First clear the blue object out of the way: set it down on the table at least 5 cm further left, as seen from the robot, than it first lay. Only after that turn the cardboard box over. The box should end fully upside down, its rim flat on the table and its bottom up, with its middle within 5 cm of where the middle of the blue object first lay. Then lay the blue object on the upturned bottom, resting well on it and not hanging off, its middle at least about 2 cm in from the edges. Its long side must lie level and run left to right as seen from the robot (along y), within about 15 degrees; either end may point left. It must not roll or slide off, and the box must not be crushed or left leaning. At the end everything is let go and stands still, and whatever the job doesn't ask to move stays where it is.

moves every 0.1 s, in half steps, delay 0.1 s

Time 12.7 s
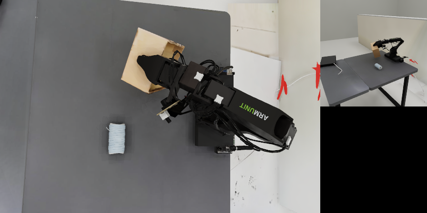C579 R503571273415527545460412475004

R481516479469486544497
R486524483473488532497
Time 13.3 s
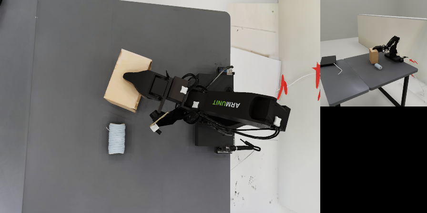C579 R499576269405503532497400498004

hold
hold
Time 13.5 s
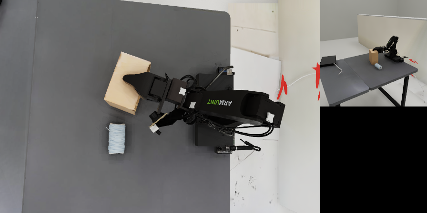C579 R499577268405503531497400500004

hold
R499498498501498502514
R499500498501498502509
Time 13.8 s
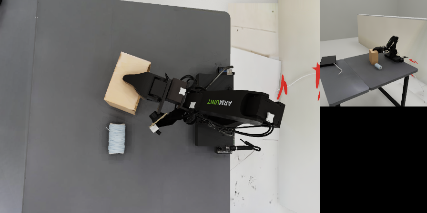C579 R499577268405503531497400500004

R500504500495500489517
R500510500491500475512
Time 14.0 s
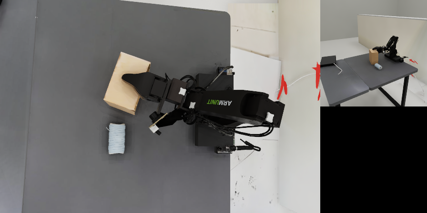C579 R499577268405505531495400500012

R502514499487500461519
R503518498482500447515
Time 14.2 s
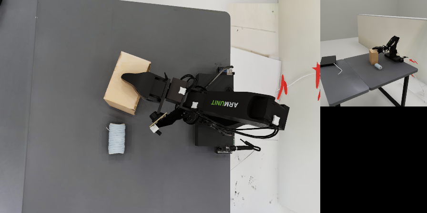C579 R499579268406518530483402504020

R506512498483500444522
R508508497481500445516
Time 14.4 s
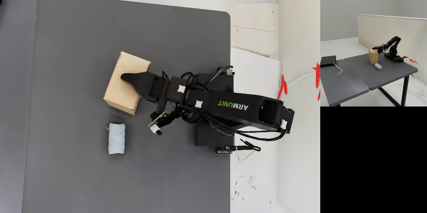C579 R500582268413540528461409511031

R506504498482500447523
R506504498481500445516
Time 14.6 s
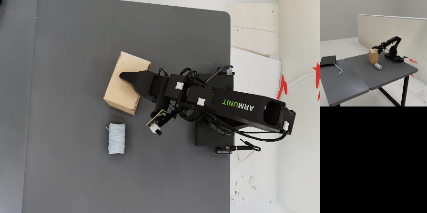C579 R501583267423560524443420517042

R506504498482500443523
R506502498482500443516
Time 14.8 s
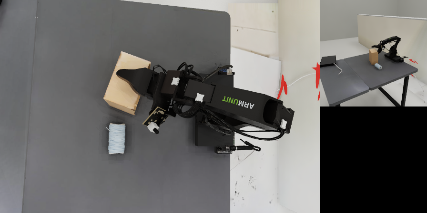C579 R502584267438576519427435522053

R504500499480500444512
R503500498480500444506
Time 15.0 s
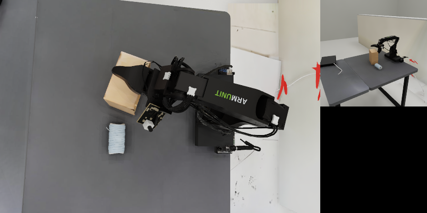C579 R503584267457589513414455526064

R502500499480500444500
R500500500481500445500
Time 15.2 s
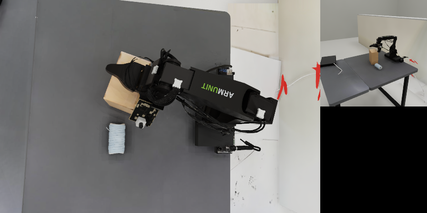C579 R504585266479598506407478529067

R500500500483502449500
R500502500486502452500
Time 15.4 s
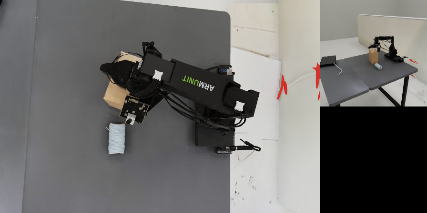C579 R504585266500600499404500529067

R498502501490500466500
R498502501493500478500
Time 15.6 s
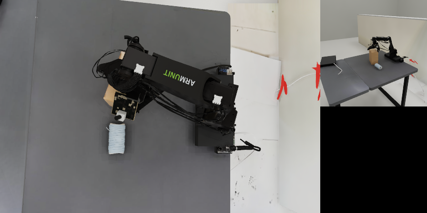C579 R504585266516598494406518529067

R500500500496500491500
hold
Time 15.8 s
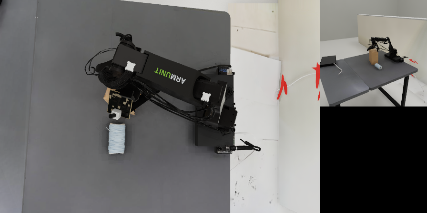C579 R504585266522597492407524529067

hold
hold
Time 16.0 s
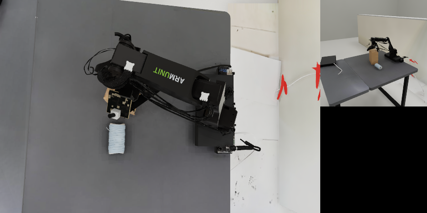C579 R504585266522597492407524529067

R500502500499500498460
R500500500499500498460
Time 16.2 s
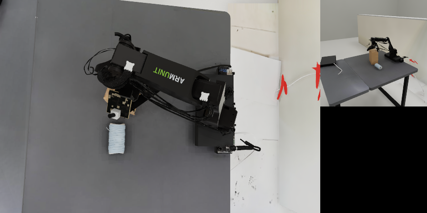C579 R504585266522597492407524529065

R500500500499500498460
R503502501498500497460
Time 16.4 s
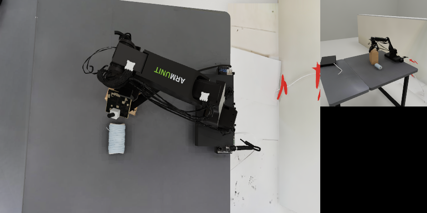C579 R503585267520598492407521529049

R503502501498500497460
R502502499501502497460
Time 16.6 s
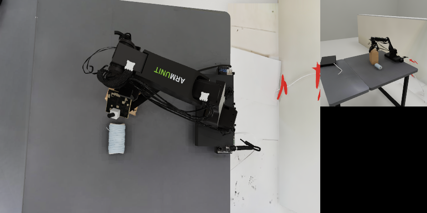C579 R504585266520598492407522529049

R500488500504500509490
R498474501507500522490
